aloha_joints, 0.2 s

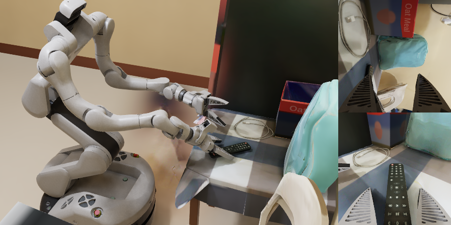R joints -19 -7 -25 -71 4 -41 26, 732 29 21, 61 52 -60, 65 -76 -1, 119. L joints 52 -4 -16 -90 -85 36 -3, 688 162 129, 94 -35 -1, 1 0 100, 119. Base. Camera 998 -1459 1252, -29 77 -56, 94 35 0
[0.902, -0.065, -0.276, -1.574, -1.486, 0.628, -0.049, 0.99, -0.336, -0.128, -0.432, -1.244, 0.064, -0.722, 0.454, 0.99, 0.000, 0.000, 0.000]

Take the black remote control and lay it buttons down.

[0.903, -0.065, -0.277, -1.575, -1.488, 0.628, -0.048, 0.99, -0.337, -0.128, -0.433, -1.244, 0.061, -0.720, 0.452, 1.00, 0.000, 0.000, 0.000]
